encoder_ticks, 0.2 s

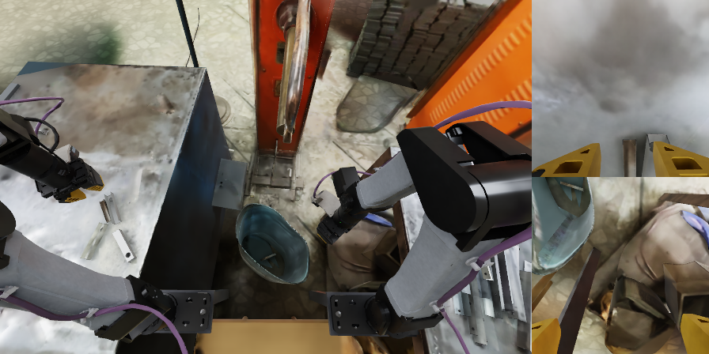R joints 8 117 32 -5 0 -32, 219 -200 -123, 0 0 -100, 65 -76 0, 73. L joints 41 111 77 -56 0 7, 265 463 40, 1 1 -100, 57 -82 -1, 30. Camera 57 5 560, 43 1 -90, 1 -100 -1
2137,3379,2412,1992,2045,1680,73,2514,3310,2923,1417,2046,2124,30

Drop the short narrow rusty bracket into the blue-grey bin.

2137,3379,2412,1992,2045,1680,74,2515,3344,2905,1458,2047,2131,30
